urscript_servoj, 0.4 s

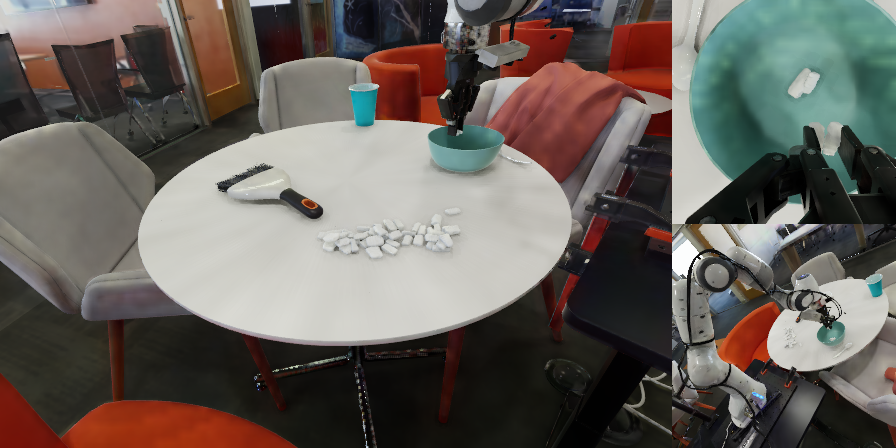R joints -18 35 3 -122 -7 156 -6, 543 -135 88, -2 0 -100, 9 100 0, 21. Camera 184 625 371, 60 -58 -55, -73 -68 -7
servoj([-0.3171, 0.6158, 0.0542, -2.1207, -0.1169, 2.7271, -0.1025])
rq_move(193)

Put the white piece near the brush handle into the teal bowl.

servoj([-0.3422, 0.6927, 0.0680, -2.1111, -0.1579, 2.8113, -0.2066])
rq_move(255)
